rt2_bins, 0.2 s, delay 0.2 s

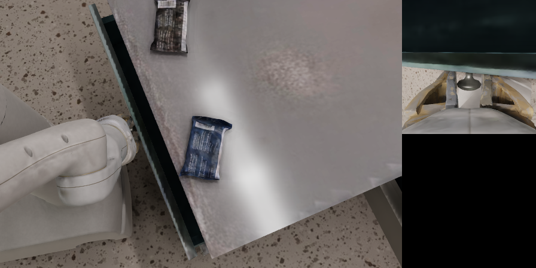R 234 -14 -173, 20 45 -87, 19 -89 -41, 32. Camera 329 -299 625, 6 30 -95, 98 -19 0

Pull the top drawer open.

0 109 125 128 128 129 129 255
